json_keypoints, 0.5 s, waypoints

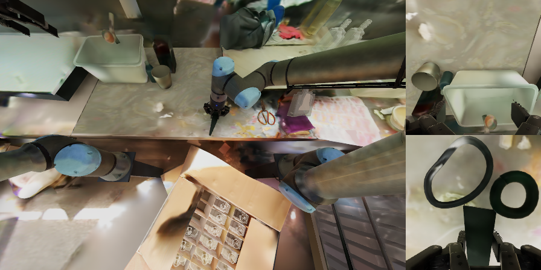R 285 -64 67, -3 0 -100, -20 -98 1, 39. L 375 533 435, 50 0 -87, 1 100 1, 88. Camera -71 1 648, 38 1 -92, 1 -100 -1
{"right": {"points": [289.5, -63.5, 187.4, 291.4, -35.0, 67.2, 279.6, -92.5, 67.8]}, "left": {"points": [314.5, 533.4, 538.4, 375.4, 587.1, 435.0, 373.8, 479.5, 434.1]}}

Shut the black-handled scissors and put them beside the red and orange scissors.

{"right": {"points": [311.2, -99.9, 178.3, 323.1, -84.2, 58.1, 294.9, -115.2, 58.6]}}
